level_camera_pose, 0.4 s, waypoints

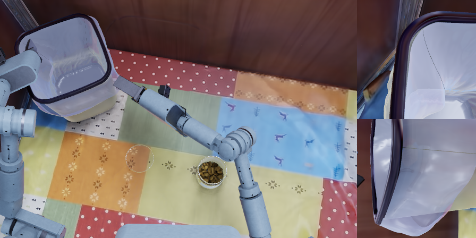R -124 933 352, -76 31 57, 35 94 -4, 88. L -409 894 433, -18 64 74, 91 -17 37, 88. Camera 1206, 0 96 28, 100 0 0
R469733338424531557535594496088 L398723358482564574591483537088

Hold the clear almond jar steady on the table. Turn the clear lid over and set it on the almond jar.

R488744335424543549559577524088
